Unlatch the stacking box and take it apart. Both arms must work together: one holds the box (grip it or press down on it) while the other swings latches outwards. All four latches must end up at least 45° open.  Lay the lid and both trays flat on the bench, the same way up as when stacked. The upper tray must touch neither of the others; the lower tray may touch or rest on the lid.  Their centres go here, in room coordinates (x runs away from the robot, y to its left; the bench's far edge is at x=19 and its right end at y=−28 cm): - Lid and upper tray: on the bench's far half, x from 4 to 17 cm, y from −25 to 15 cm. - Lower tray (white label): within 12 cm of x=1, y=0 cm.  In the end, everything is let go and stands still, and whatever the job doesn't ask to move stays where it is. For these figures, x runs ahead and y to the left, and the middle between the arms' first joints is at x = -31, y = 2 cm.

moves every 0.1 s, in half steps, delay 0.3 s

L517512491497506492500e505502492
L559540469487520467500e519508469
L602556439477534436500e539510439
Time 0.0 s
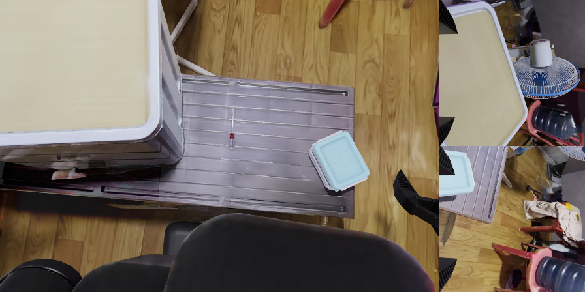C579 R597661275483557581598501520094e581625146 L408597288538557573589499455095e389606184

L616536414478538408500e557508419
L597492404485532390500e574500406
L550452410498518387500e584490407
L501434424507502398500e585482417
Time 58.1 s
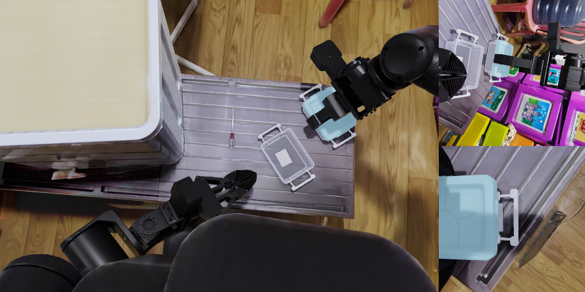C579 R570707309499600500586500552094e615606263 L521677267583534545552483416000e409636183

R504496502
R504496502
R504496502
R504496502
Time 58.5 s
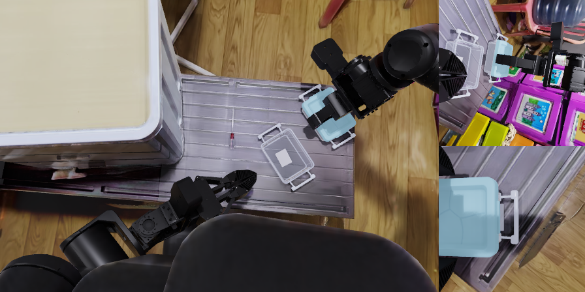C579 R570705308499600500586501552094e615605263 L521677267583534545552483416000e409636183

R504496502
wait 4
R500500502500500500489
R500500500500500500489
R500500500500500500491
R502504500500500498495
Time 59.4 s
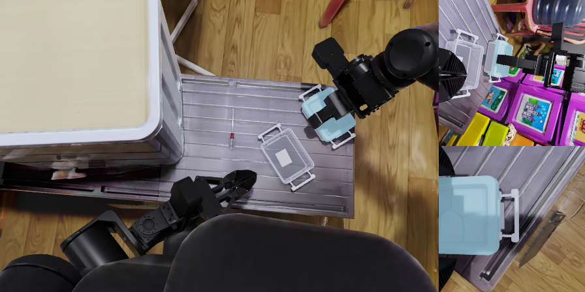C579 R571705309499600500586500552093e616605263 L521677267583534545552483416000e409636183

R502504500500500498495
R502506500500500500495
R502502500500500500506
R502496500
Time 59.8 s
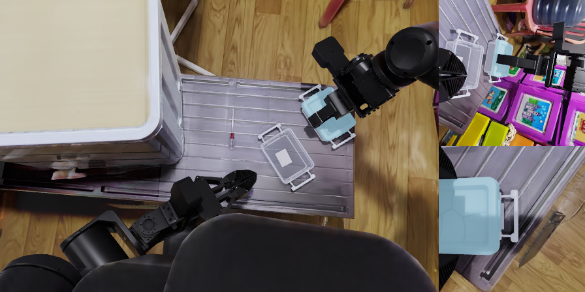C579 R570704309499600500586501552088e616605263 L521677267583534545552483416000e409636183

R502480498
R502466498
R500476502
R500492504
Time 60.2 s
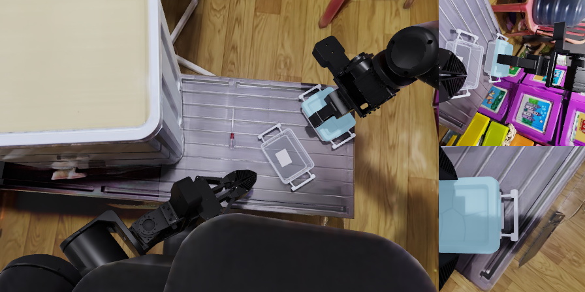C579 R570703309499600500586501552086e616604263 L521677267583534545552483416000e409636183

hold
hold
R500500500500500500514
R500500500500500500511
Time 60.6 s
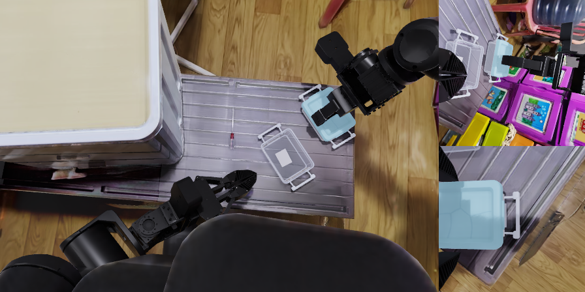C579 R571699309499600500586500552084e617602263 L521677267583534545552483416000e409636183

R500500500500500500509
hold
hold
hold
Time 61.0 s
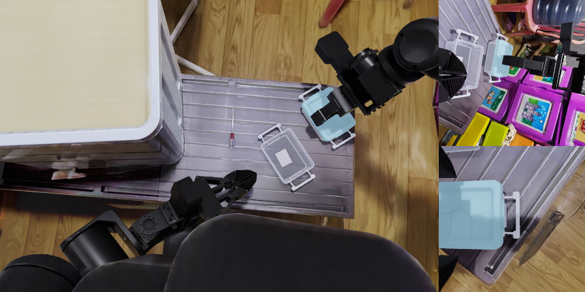C579 R571699309499600500586500552090e617602263 L521677267583534545552483416000e409636183

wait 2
R498512500
R496520500
R496522496
R496518496498500498500
R498516498
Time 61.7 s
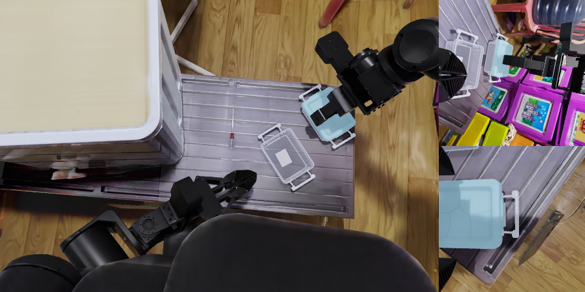C579 R571700309499600501586500552094e617603263 L521677267583534545552483416000e409636183

R496512498
R500512498
R498514498
R498516498
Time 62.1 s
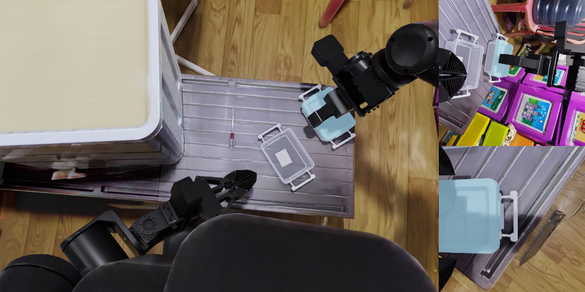C579 R570703309500600500586500552094e615604264 L521677267583534545552483416000e409636183

R498512496e498494504
R498508498e498492504
hold
hold
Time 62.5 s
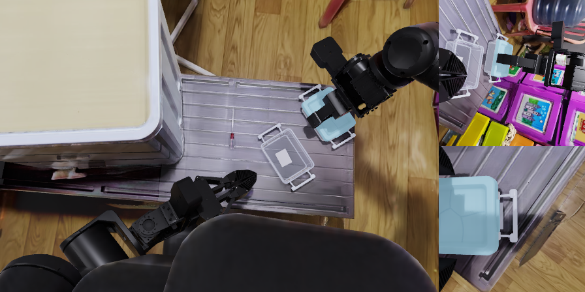C579 R570705309500600500586500552094e615605264 L521677267583534545552483416000e409636183

hold
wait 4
R500500500500500500489
R500500500500500500489
R500500500500500500490
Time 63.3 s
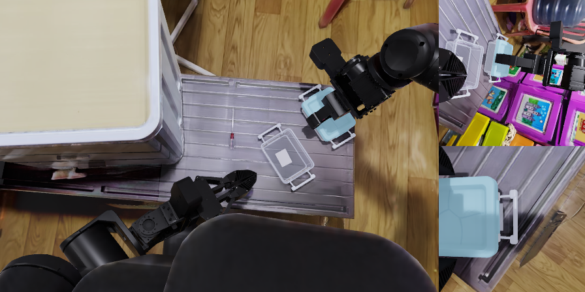C579 R570706309500600500586500552094e615604264 L521677267583534545552483416000e409636183

R500500498500500500494
R500500498500500500494
R500500498500500500494
R502496498500502500504
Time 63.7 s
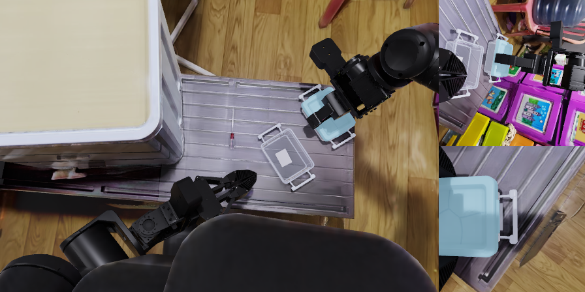C579 R570706309500600500586500552089e615604264 L521677267583534545552483416000e409636183

R502490498
R500476500
R500462502
R502472504
R502488504
hold
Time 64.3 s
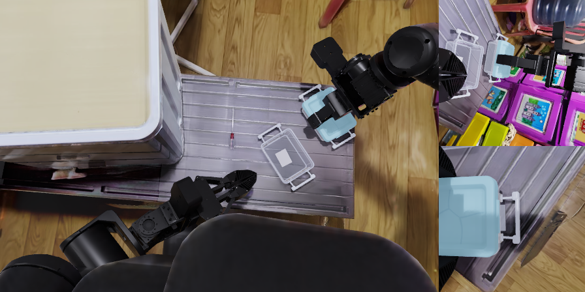C579 R570703308500600500586500551089e615603264 L521677267583534545552483416000e409636183

hold
R471498508
R442496515
R432496518
R440498519
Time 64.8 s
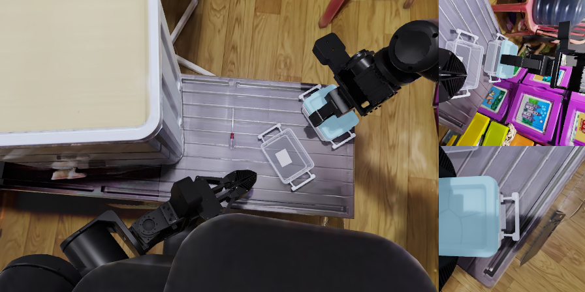C579 R569700309500600500586500551089e615602265 L521677267583534545552483416000e409636183

R436500519
R438500517
R438502517
R436504521
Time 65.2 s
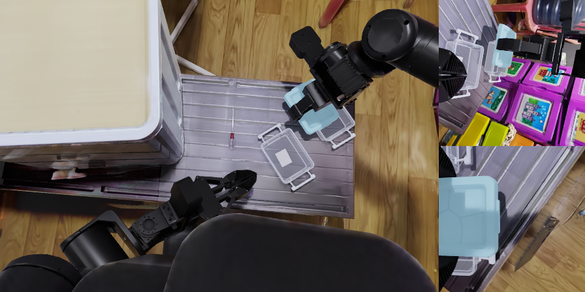C579 R556700312500600500586500551089e607603271 L521677267583534545552483416000e409636183

R438504517
R442514517
R444524517
R449528512e443528509
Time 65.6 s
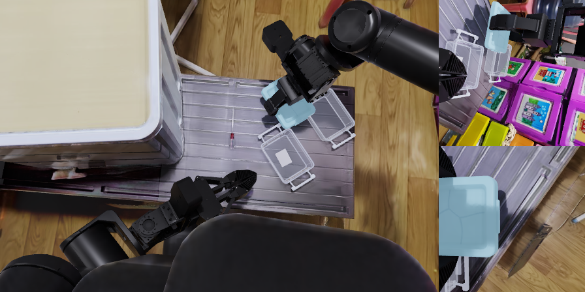C579 R542700316500600500586500551089e596604276 L521677267583534545552483416000e409636183

R476534504e464530499
R492538499
R498534498
R498528498
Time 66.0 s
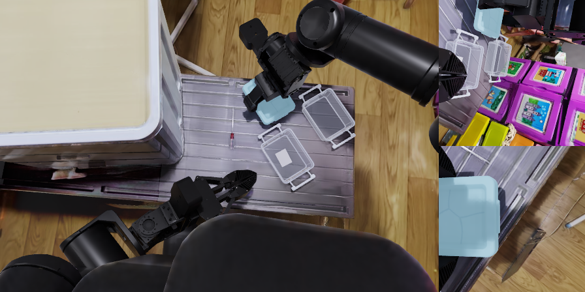C579 R532704319500600501586499551089e585607279 L521677267583534545552483416000e409636183

R500524496
R500520496
R498516498
R498512498
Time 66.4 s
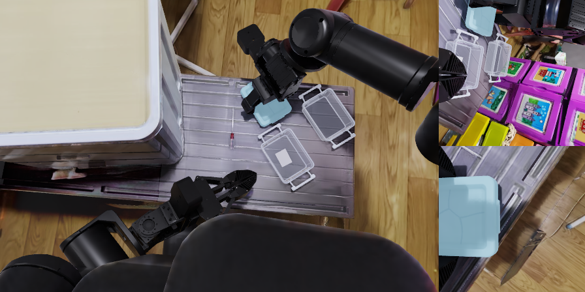C579 R532710319500600500586500551089e582611278 L521677267583534545552483416000e409636183

R498512498
R498514498
R498514498
R500512498
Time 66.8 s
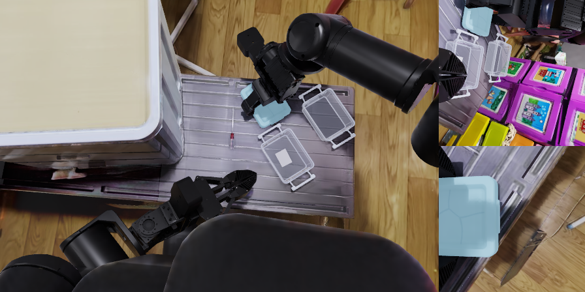C579 R532713319500600500586500551089e581612278 L521677267583534545552483416000e409636183

R500506498
R498504498
R498504498
R498504498
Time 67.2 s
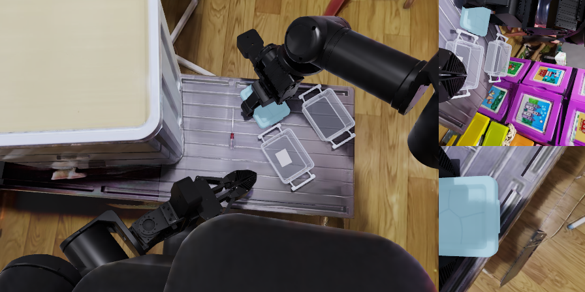C579 R532715319500600500586500551089e581613278 L521677267583534545552483416000e409636183

R500502496
R500502496
R500504496
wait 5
R500502498500500500514
R500502498500500500506
hold
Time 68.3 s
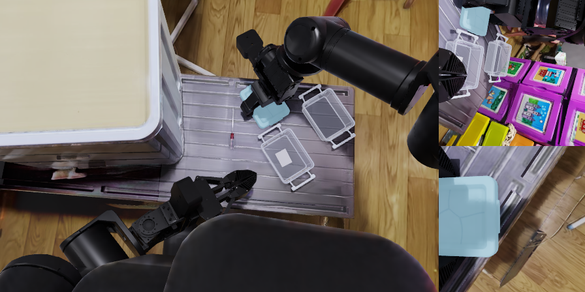C579 R531715319500600500586500551089e580613278 L521677267583534545552483416000e409636183

R502498502
R502498504
R502498504
hold
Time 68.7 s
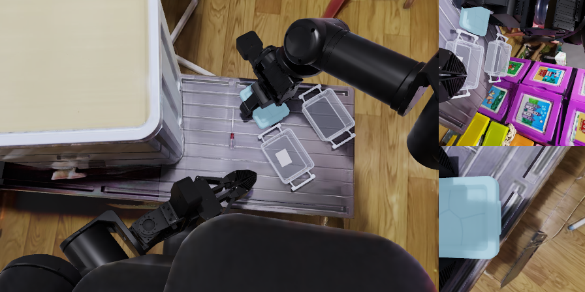C579 R531716318500600500586500551094e581613278 L521677267583534545552483416000e409636183

R500472502
R500446502
R497412508
R495394508
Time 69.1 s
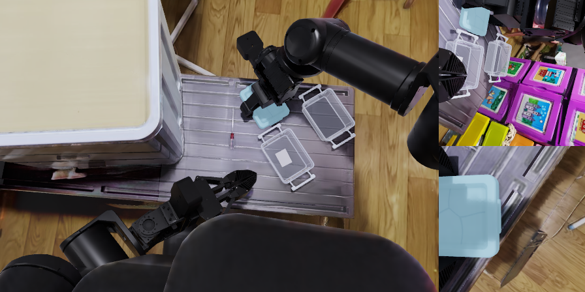C579 R532716318500600500586500551094e581613278 L521677267583534545552483416000e409636183

R494388528
R494392546
R495434538
R496474518
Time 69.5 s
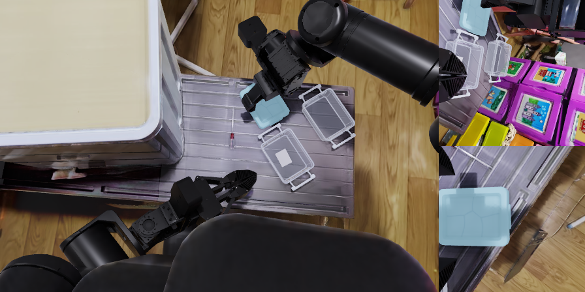C579 R532698318500600499586500551094e586606279 L521677267583534545552483416000e409636183

hold
hold
hold
hold
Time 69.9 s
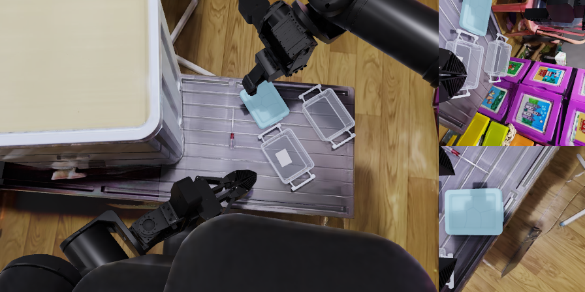C579 R531688324500600500586500551094e584600281 L521677267583534545552483416000e409636183

hold
hold
hold
hold
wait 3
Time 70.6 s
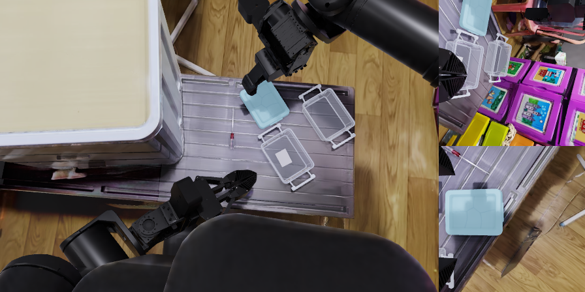C579 R531687323500600500586500551094e584599281 L521677267583534545552483416000e409636183

hold
hold
hold
hold
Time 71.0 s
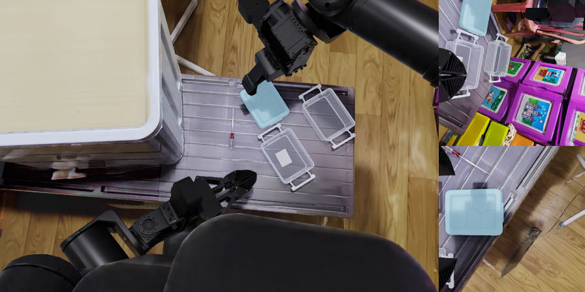C579 R531687324500600500586500551094e584599281 L521677267583534545552483416000e409636183

hold
hold
hold
hold
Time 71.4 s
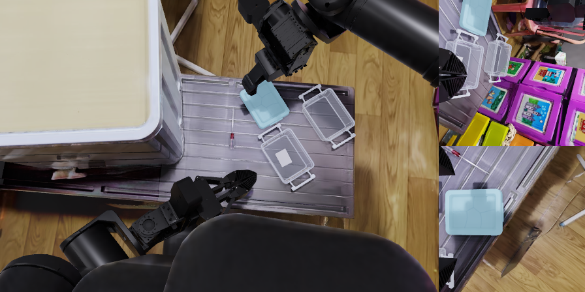C579 R531687324500600500586500551094e584599281 L521677267583534545552483416000e409636183

done
